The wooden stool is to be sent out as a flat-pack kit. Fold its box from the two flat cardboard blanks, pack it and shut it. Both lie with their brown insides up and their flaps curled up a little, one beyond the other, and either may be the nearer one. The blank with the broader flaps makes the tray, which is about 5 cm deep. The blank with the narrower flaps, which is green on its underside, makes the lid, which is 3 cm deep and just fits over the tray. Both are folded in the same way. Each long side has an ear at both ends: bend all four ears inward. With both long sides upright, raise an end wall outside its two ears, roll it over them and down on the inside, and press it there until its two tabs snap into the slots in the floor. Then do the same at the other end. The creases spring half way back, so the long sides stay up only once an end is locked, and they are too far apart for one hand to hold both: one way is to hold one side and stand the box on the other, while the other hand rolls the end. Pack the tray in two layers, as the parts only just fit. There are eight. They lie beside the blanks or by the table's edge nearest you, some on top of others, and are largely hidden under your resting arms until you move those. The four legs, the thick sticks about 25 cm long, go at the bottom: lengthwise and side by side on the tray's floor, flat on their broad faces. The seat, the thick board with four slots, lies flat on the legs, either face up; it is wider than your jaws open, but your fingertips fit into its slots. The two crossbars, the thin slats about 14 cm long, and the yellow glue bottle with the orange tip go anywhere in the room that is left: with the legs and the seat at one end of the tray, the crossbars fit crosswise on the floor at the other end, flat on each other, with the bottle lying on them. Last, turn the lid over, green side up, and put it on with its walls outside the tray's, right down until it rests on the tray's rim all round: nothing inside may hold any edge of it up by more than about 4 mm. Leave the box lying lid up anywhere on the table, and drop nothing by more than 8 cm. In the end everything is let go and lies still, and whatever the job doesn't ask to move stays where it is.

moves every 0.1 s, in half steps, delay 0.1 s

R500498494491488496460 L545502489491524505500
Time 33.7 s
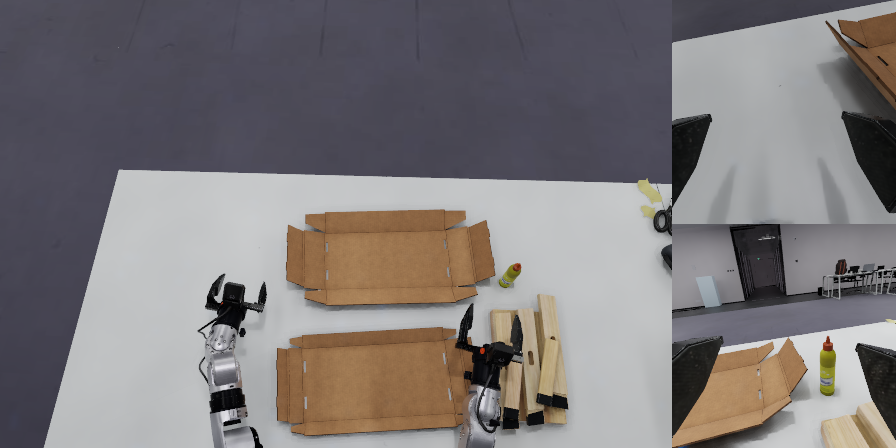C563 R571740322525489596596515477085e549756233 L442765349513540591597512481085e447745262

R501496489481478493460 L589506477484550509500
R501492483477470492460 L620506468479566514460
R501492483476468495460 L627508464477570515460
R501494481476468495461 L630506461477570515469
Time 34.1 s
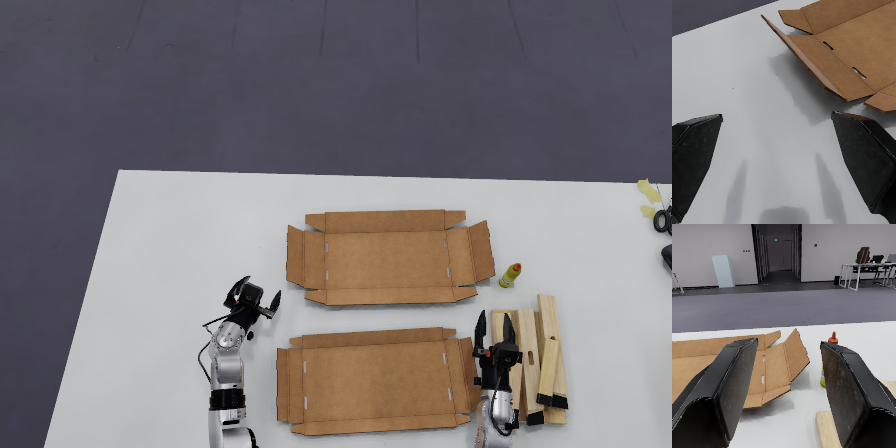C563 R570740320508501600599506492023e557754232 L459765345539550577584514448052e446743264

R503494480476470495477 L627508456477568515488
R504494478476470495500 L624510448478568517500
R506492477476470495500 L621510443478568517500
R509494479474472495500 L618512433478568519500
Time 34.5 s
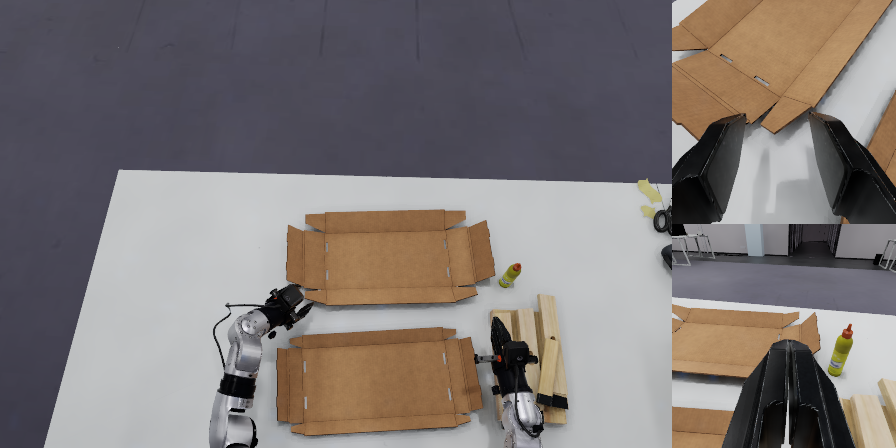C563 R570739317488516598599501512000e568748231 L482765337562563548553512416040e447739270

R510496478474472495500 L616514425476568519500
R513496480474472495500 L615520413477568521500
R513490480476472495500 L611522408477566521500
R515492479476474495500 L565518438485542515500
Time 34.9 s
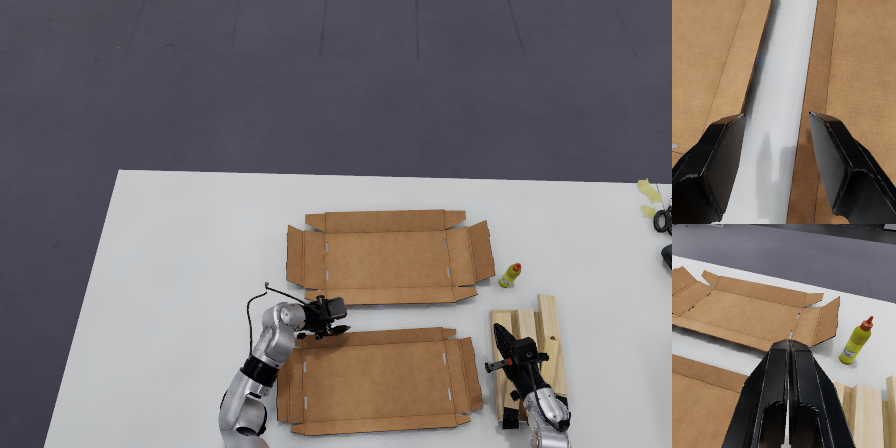C563 R570739314471533590595499531000e577739232 L503767323567574511512503401040e452736276

R515490479476474496500 L523510473493518506500
R515490487485486498500 L499504498
R513490494494496502500 L499500504
R510490499 L499500504
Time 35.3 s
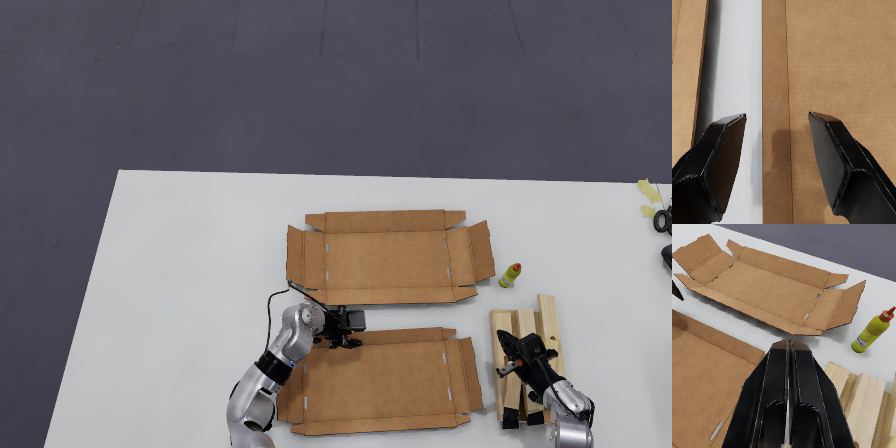C563 R570739311461544581590501543000e582732233 L507769319565576503504501400040e454735278

R513488501 L499498504
R513486501 L501496502
R513486501 L501496502
R509488502 L501496504
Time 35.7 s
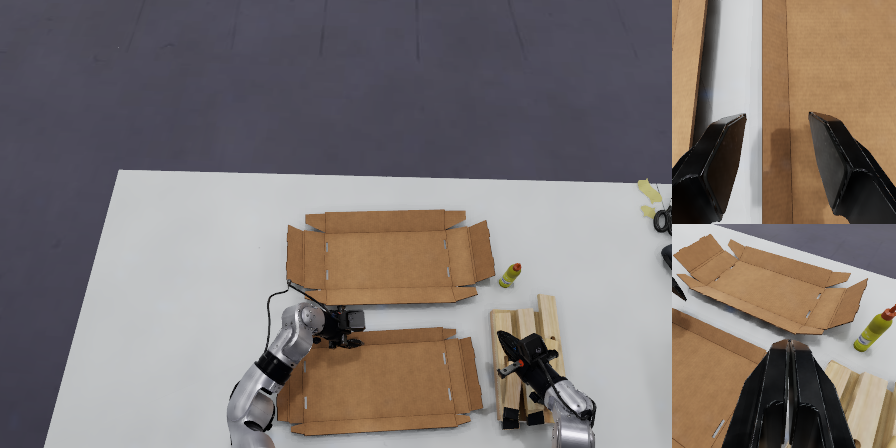C563 R571738311461544581590501543000e582732233 L506769319565576503504500400040e455735278

R506494500 L501496502
R504498501
hold
hold
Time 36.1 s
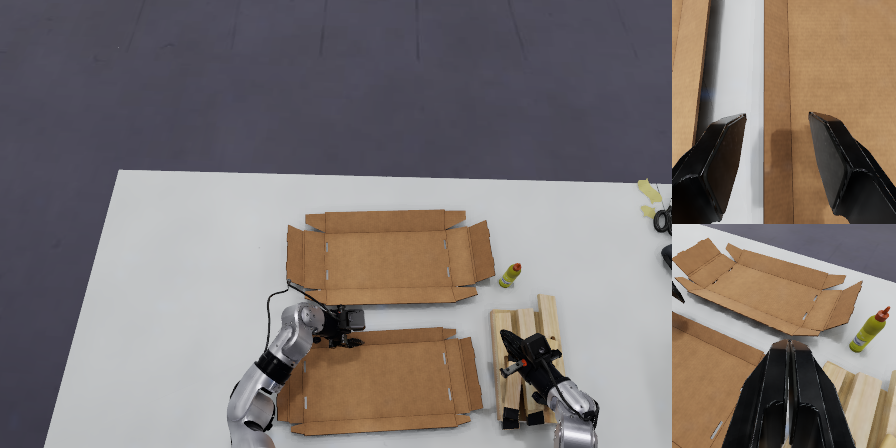C563 R572738311462543582591501542000e582731233 L507769319565576503504501400040e455736278

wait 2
L512536505499500502500
L525574507
L523584506
L511574501
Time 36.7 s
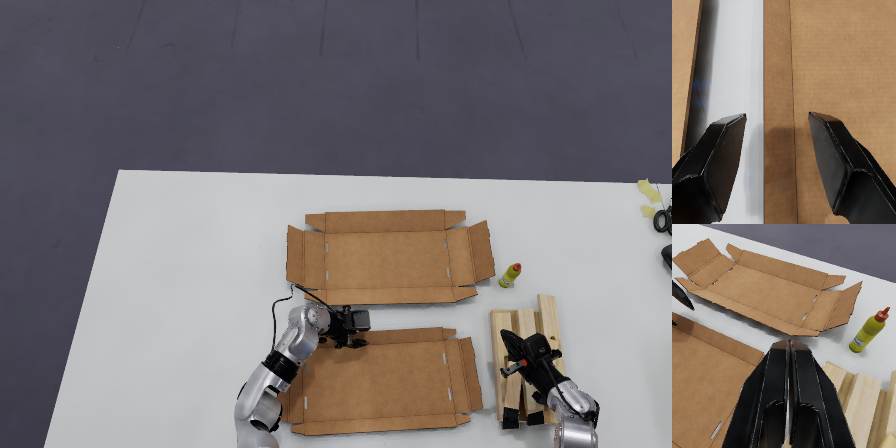C563 R571738311462543582591501542000e582731233 L511777320565576503504500400040e458737278

L501550498
L500538494
L498524494
L500514494
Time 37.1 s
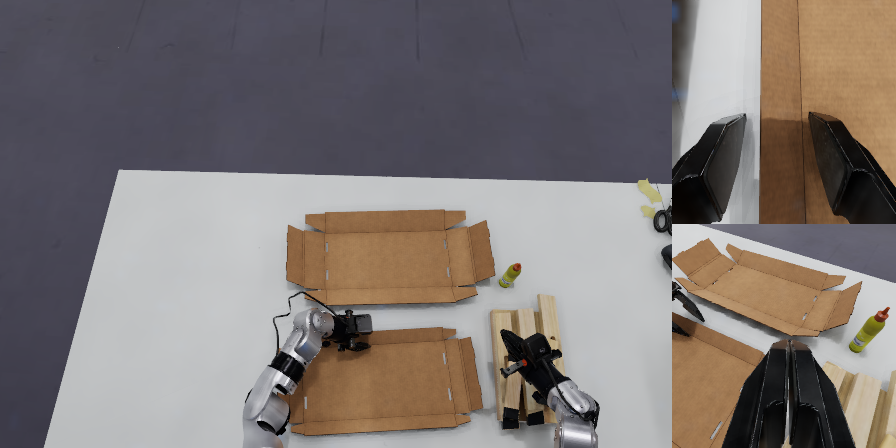C563 R572738311462543582591501542000e582731233 L511783321565576503505500400040e461739278

L500510494499500502460
L502510493499500502460
L502506493499500502475
L497510490497498503484
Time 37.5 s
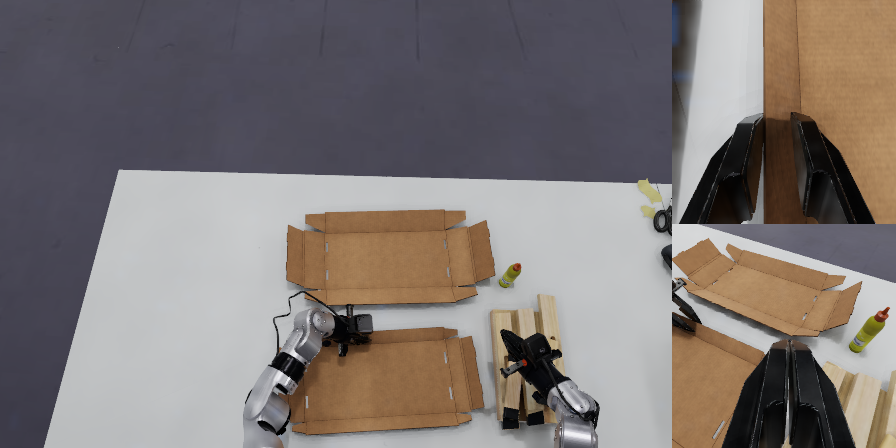C563 R572738311462543582591501542000e582731233 L511782321565576504504501400016e461739278

L497506490497500503484
L497504488497500503484
L496502487497500503486
L498498484497500503487
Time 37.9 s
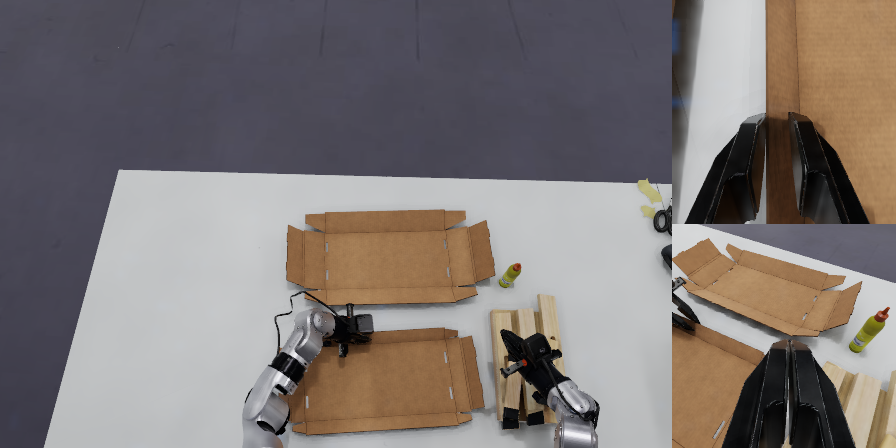C563 R572738311462543582591501542000e582731233 L511781321565576504504502400012e460739277

L498498480496500501488
L498500478496500501490
L500502477496500501491
L500502479496500501492
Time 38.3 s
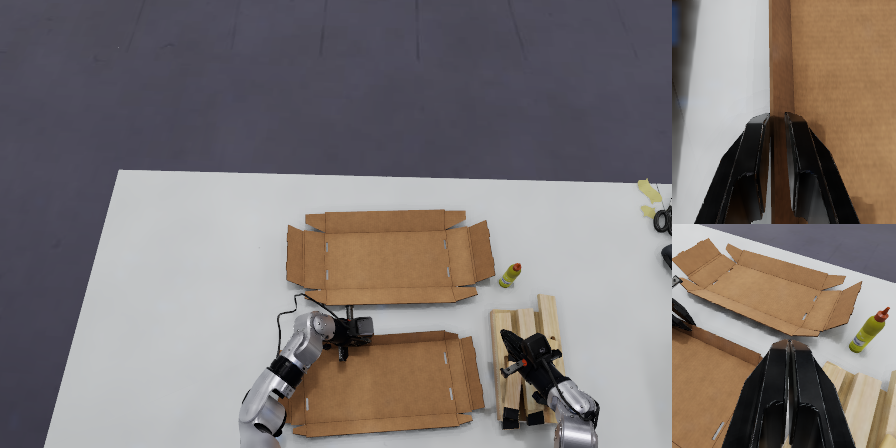C563 R572738311462543582591501542000e582731233 L511780318564576505505502400008e459740276

L501502483496500501492
L501500487
L499498490
L500496492
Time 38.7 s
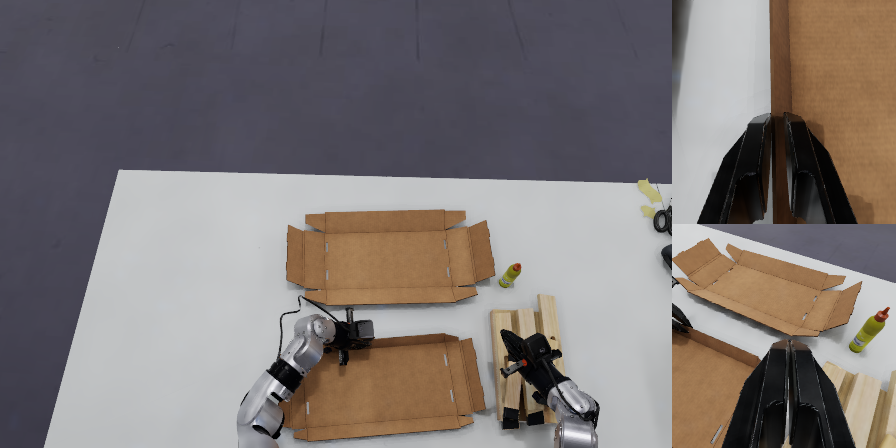C563 R572738311462543582591501542000e582731233 L511779317564577504506501400007e458740276

L500498494
L503498495
L503498495
L503500495
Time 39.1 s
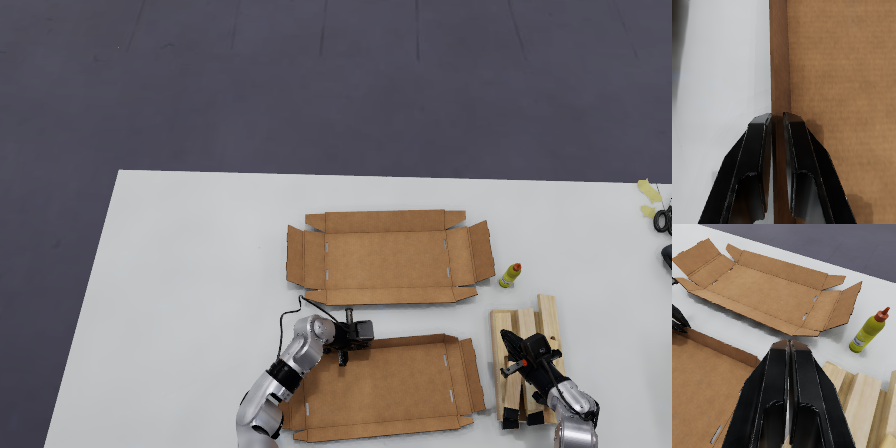C563 R572738311462543582591501542000e582731233 L511779317563577504506500400007e458740276

L503498495
L501500496
L501500498
hold
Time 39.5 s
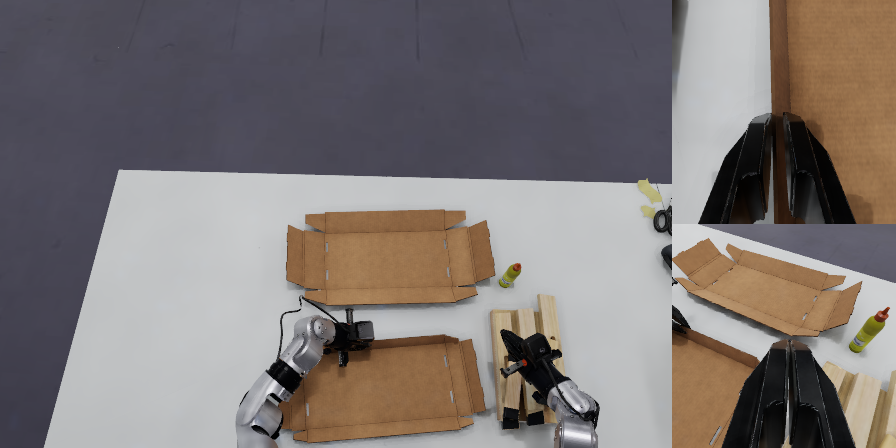C563 R571738311462543582591501542000e582731233 L511779316564577503505500400007e458740275

hold
hold
L499494498
L499486498
L501486498
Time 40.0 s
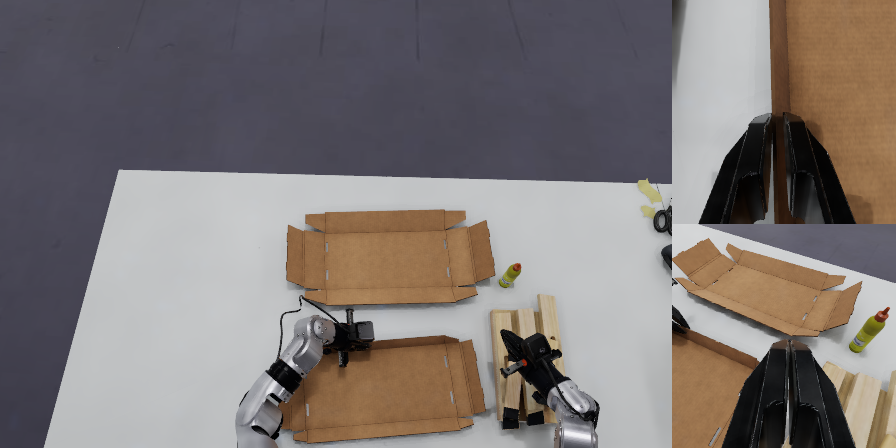C563 R571738311462543582591501542000e582731233 L511778316564577503505500400006e458740275

L502490499
L501494502
L501494504
L501494504
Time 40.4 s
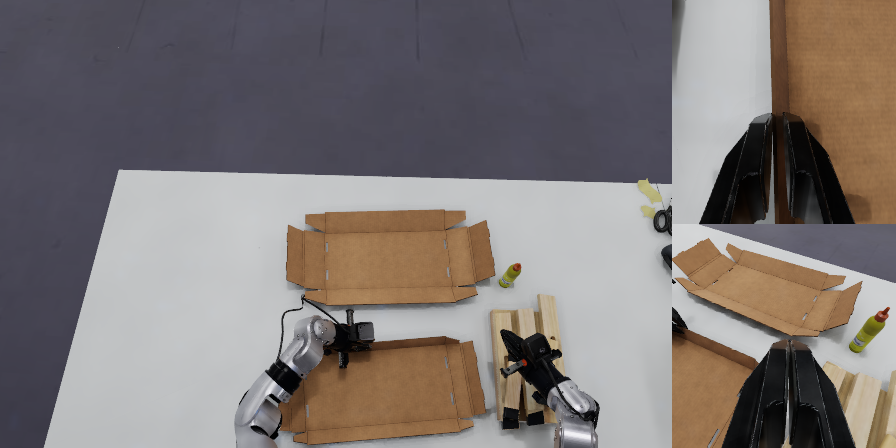C563 R571738311462543582591501542000e582731233 L511778315564577502505499400006e457740275

L501494504
L501496504
L501496502
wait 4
L500494500
L499486498
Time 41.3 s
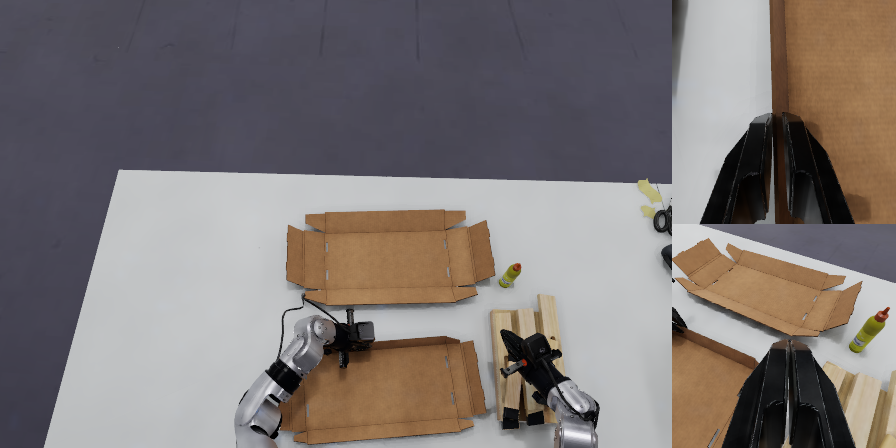C563 R571738311462543582591501542000e582731233 L511777315564577503505500400006e457740276

L499488498
L499494498
hold
hold
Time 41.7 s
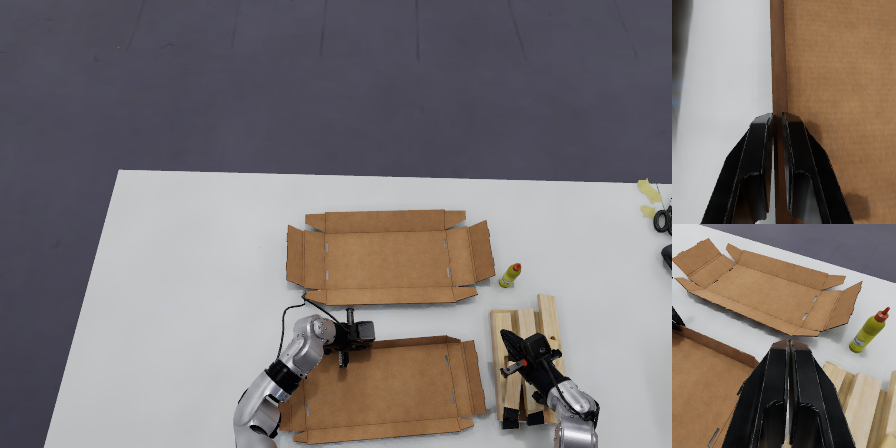C563 R571738311462543582591501542000e582731233 L511776315564577503505500400005e457740276

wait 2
L499512502
L499524504
L499526511500500500535
L500520515500500500535
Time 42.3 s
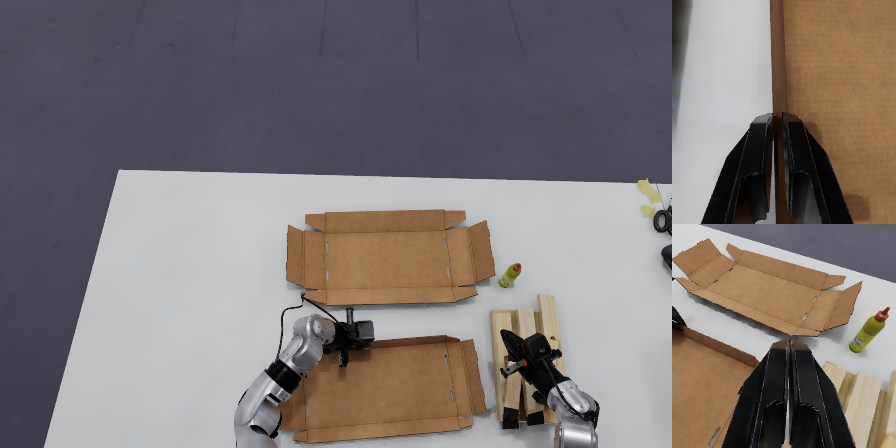C563 R571738311462543582591501542000e582731233 L511777316565576503505500400014e457740276

L498514509499502502525
L499508504501502502506
L499506498
L501506498
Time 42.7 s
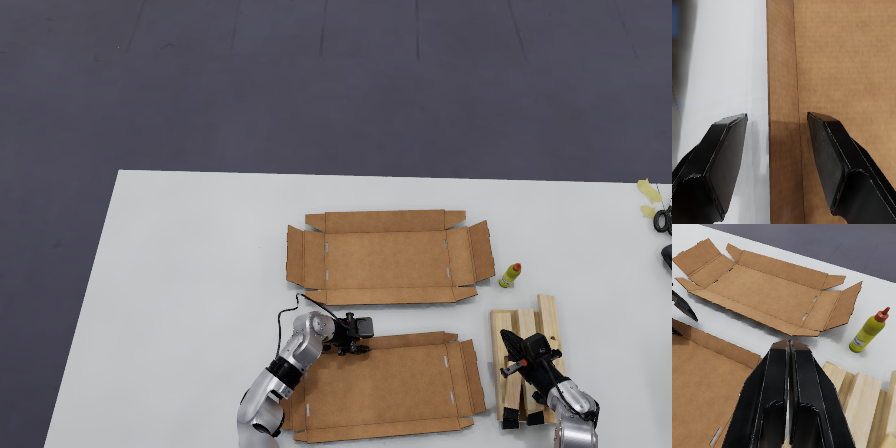C563 R571738311462543582591501542000e582731233 L511778318565576503505500400039e458739276

L501506496
L501506496
L501506496
L499504498
hold
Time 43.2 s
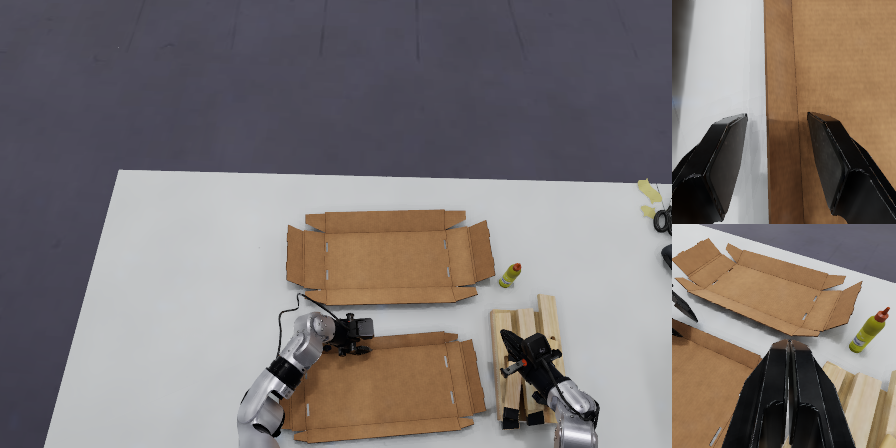C563 R571738311462543582591501542000e582731233 L511779318564577503504500400039e459740276

hold
hold
L501514498498496501500
L501528496498494501500
L501530496
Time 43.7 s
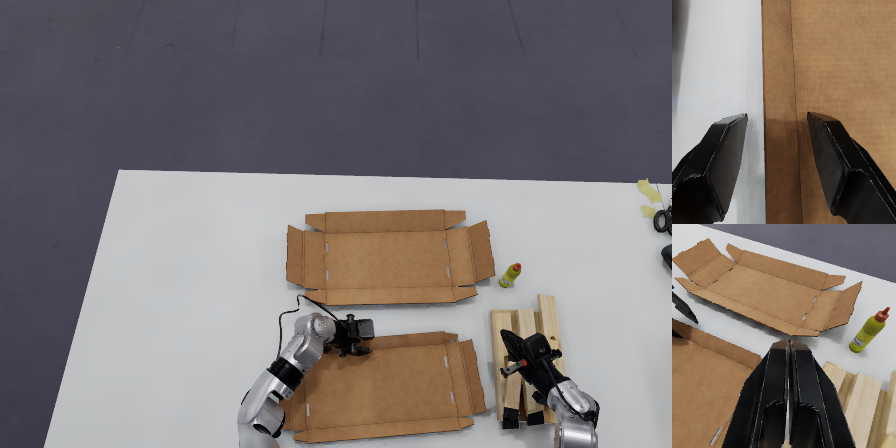C563 R571738311462543582591501542000e582731233 L511781317564577503506499400039e459740276

L498526499
L500514500
L500506500
L498506499500498500461
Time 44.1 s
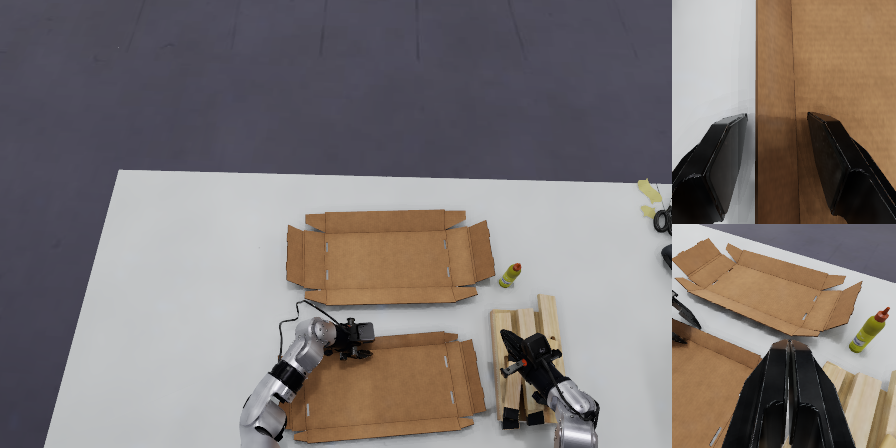C563 R571738311462543582591501542000e582731233 L512783317565576504506500400039e459741275

L498506499500498500461
L496506501501496502476
L490514503499494504490
L491510498
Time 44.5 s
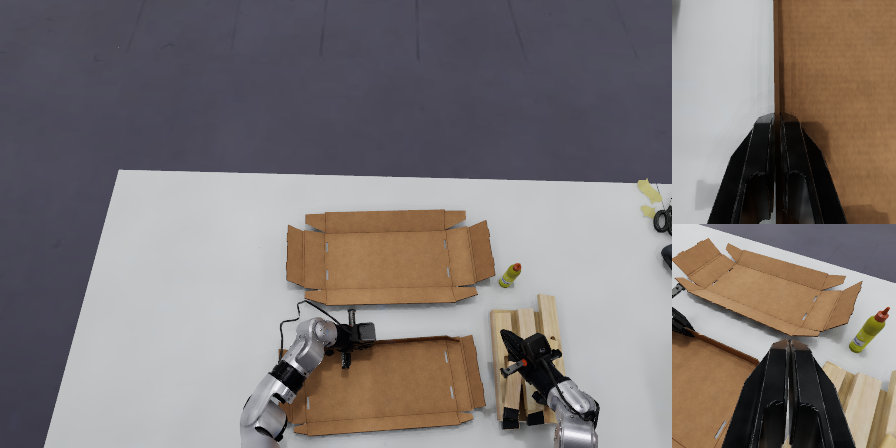C563 R571738311462543582591501542000e582731233 L513783317566575505505501400002e459742275

L491510498
L491510498
L491510496
L491510496
L491508492
L493508490
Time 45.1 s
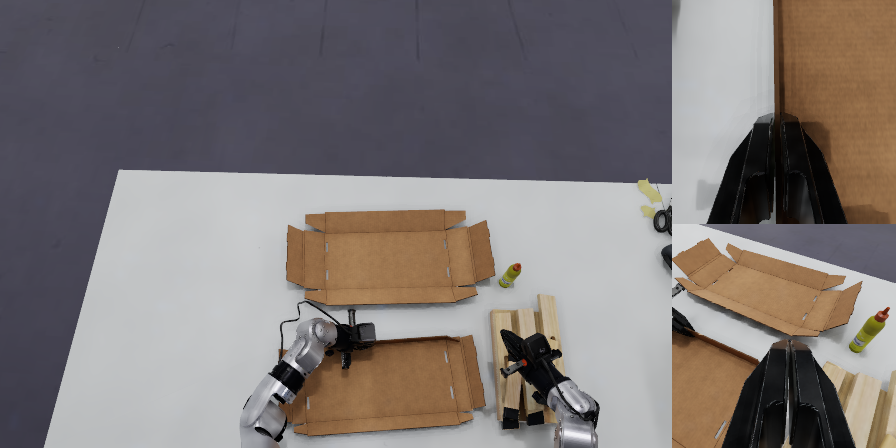C563 R571738311462543582591501542000e582731233 L513783317566575505506502400002e459742274

L492506486
L493506483495500504498
L493502483
L496498485
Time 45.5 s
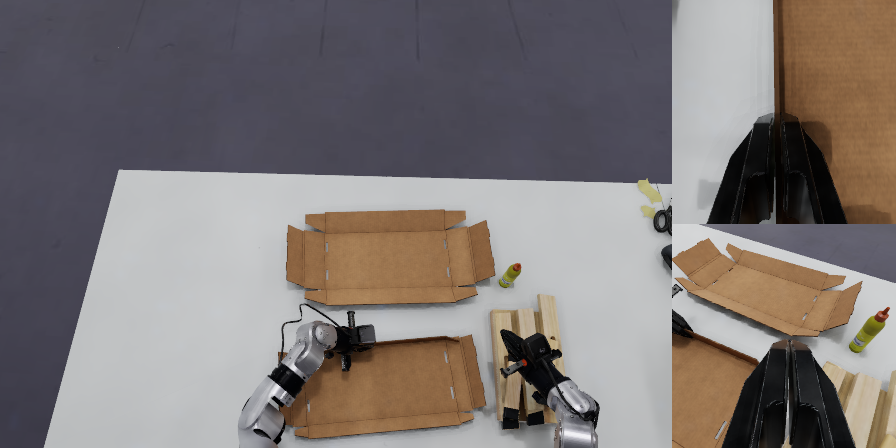C563 R571738311462543582591501542000e582731233 L512783316565576506507502400002e458742274

L496496487
L497494488
L500496492
L500496494
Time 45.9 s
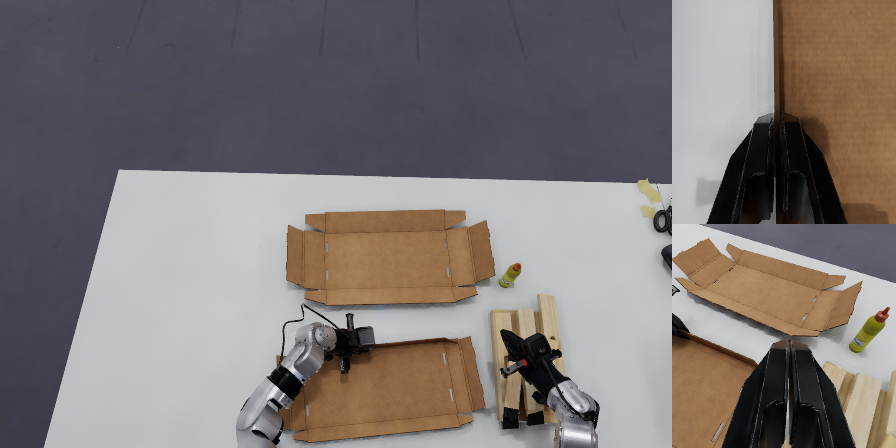C563 R571738311462543582591501542000e582731233 L511783314564577506508501400002e458742273

L501496496
L503496495
L503496495
L501496498
L501496498
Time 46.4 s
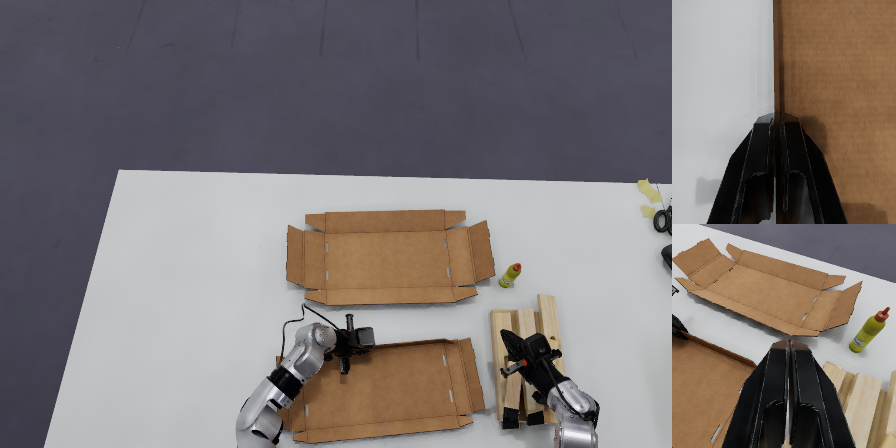C563 R571738311462543582591501542000e582731233 L511783314564577505507500400002e458742273

hold
hold
hold
hold
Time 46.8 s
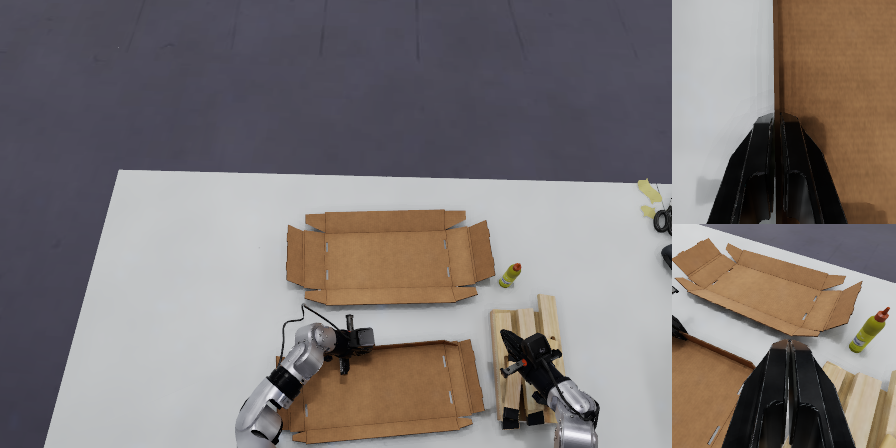C563 R571738311462543582591501542000e582731233 L511782314564577504507500400002e456742273

L493460506510502499498
L486422508519504501498
L480394512525504499498
L485386513527504499498
L482386511527504499498
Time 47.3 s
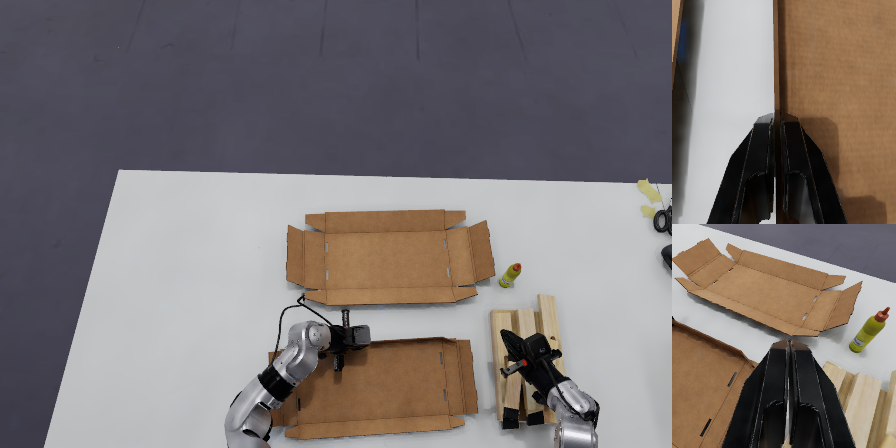C563 R571738311462543582591501542000e582731233 L508768315563577511504512401002e452738274

L482386511527506499498
L482388509527504499498
L484388509527504499498
L484386509527504499498
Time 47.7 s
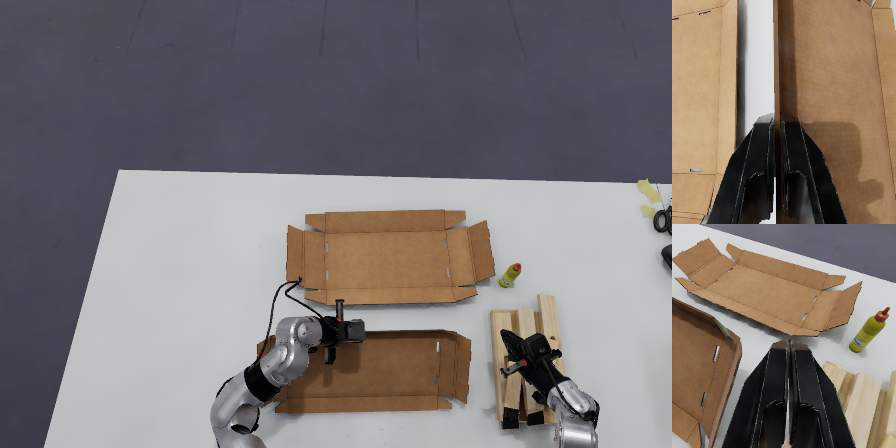C563 R571738311462543582591501542000e582731233 L504749316563575521499528404002e447731277

L484386509526504497498
L488426508518502497498
L493464506507498496498
L497488505
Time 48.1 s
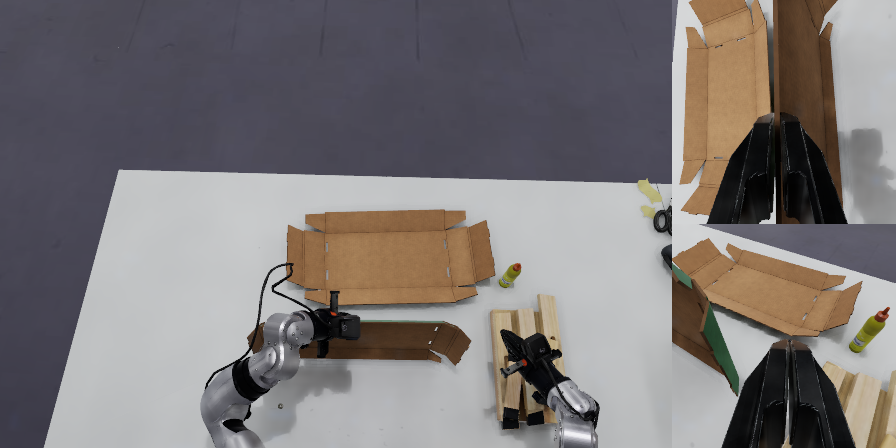C563 R571738311462543582591501542000e582731233 L503736317564572527496538408002e445724279

L498490507
L498490507
L498490507
L498492507
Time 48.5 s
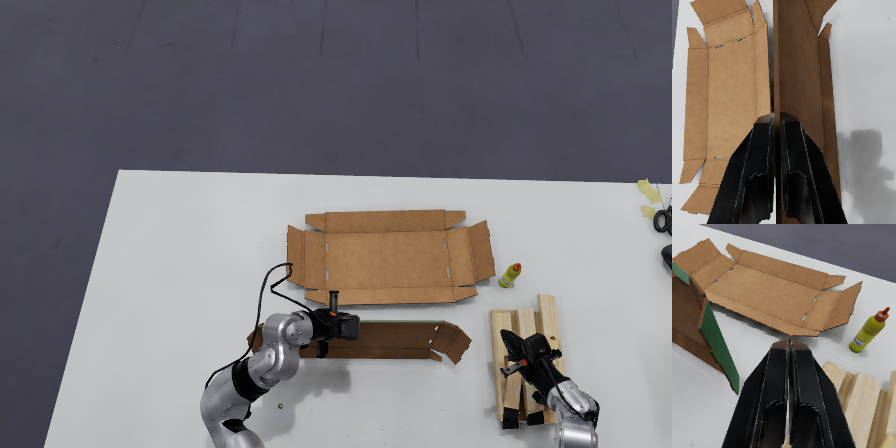C563 R571738311462543582591501542000e582731233 L503735317564572528497538408002e445724279

L499496504
hold
hold
hold
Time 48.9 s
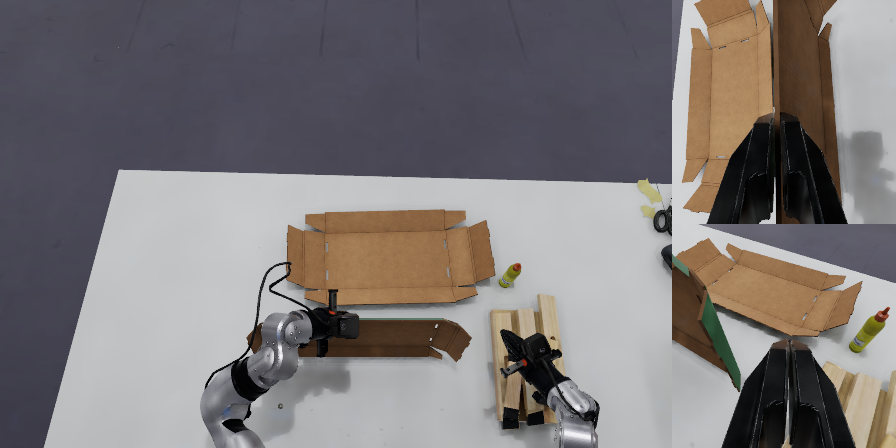C563 R571738311462543582591501542000e582731233 L502735317564571528498538408002e445725279

hold
L499506513506500500498
L500512523511500501498
L500518529515500502498
L498522530515500502498
L499526525511502501498
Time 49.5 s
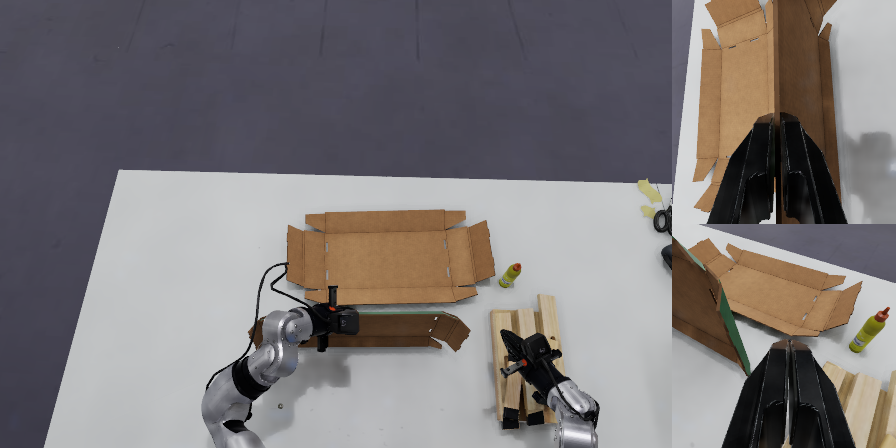C563 R571738311462543582591501542000e582731233 L502737322564569534499545411002e446726278

L500526523507502502498
L501526516
L500532508505500503498
L500540500505500503498
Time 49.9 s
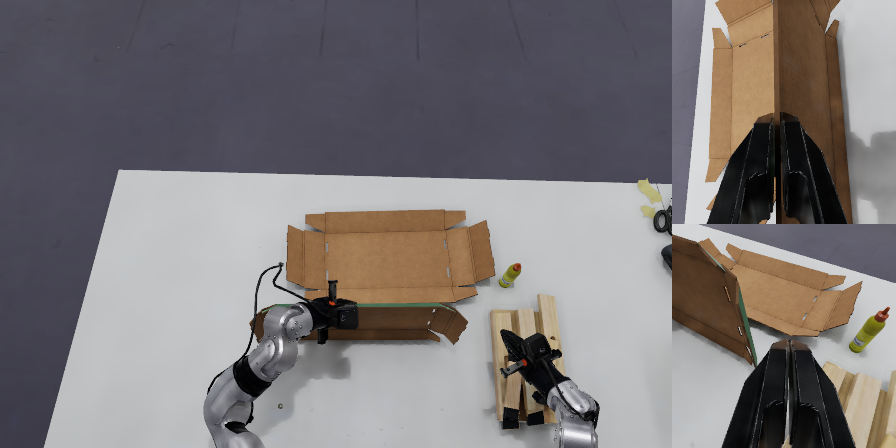C563 R571738311462543582591501542000e582731233 L502739326565566538499551414002e446729277

L500544494507500502498
L501540489507502502498
L501534489507502502498
L501526489521502502498
